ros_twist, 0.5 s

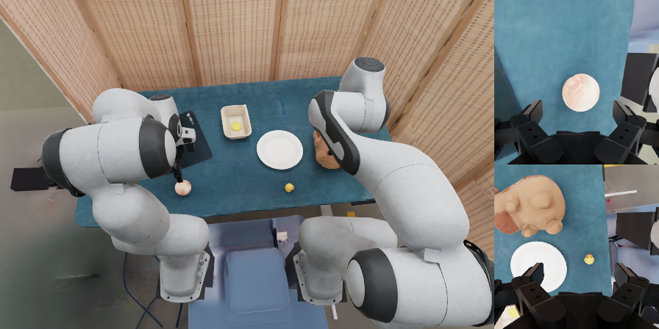R 329 -253 307, 0 2 -100, -100 2 0, 85. L 306 288 95, -37 -6 -93, -91 -18 37, 85. Camera -193 20 1086, 48 0 -88, 2 -100 1

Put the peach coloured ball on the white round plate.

right_twist: {linear: {x: 0.000, y: 0.000, z: 0.000}, angular: {x: 0.00, y: 0.00, z: 0.00}}
right_gripper: {position: 0.085}
left_twist: {linear: {x: -0.001, y: 0.001, z: 0.001}, angular: {x: 0.00, y: 0.01, z: 0.00}}
left_gripper: {position: 0.085}
